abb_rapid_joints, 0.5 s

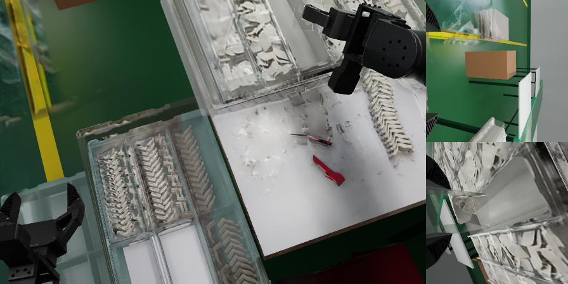R joints 48 -124 -31 -81 36 -7 15, 676 -436 199, 82 -1 -58, 23 92 32, 56. L joints 2 7 9 -157 15 77 -3, 474 223 187, 95 -15 -28, -15 -99 2, 94. Camera 136 -1 969, 38 -13 -92, -32 -95 0
T_ROB_R: MoveAbsJ [48.4,-124.1,-31.3,-81.4,36.0,-7.3,15.1], vmax, fine, tool0;
T_ROB_R: g_MoveTo 55.8;
T_ROB_L: MoveAbsJ [2.0,7.4,9.0,-157.0,15.4,76.6,-3.2], vmax, fine, tool0;
T_ROB_L: g_MoveTo 94.4;

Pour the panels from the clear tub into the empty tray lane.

T_ROB_R: MoveAbsJ [52.9,-118.2,-22.3,-98.2,71.4,27.2,20.3], vmax, fine, tool0;
T_ROB_R: g_MoveTo 39.9;
